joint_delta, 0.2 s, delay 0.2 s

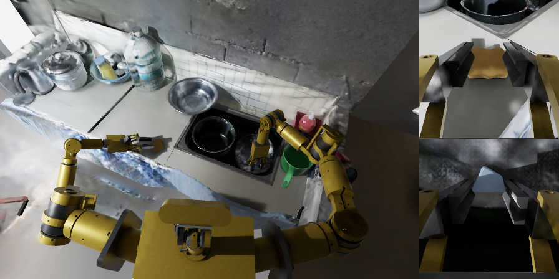R joints -16 70 12 -44 76 93 25, 469 -282 66, -13 -5 -99, 23 -97 2, 35. L joints 62 60 -97 -89 -75 80 48, 514 318 211, 35 -82 -45, -92 -40 0, 36. Camera -154 -31 1330, 54 2 -84, 6 -100 1

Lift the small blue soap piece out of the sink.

R504498501495502506502495 L500500500500500500500501
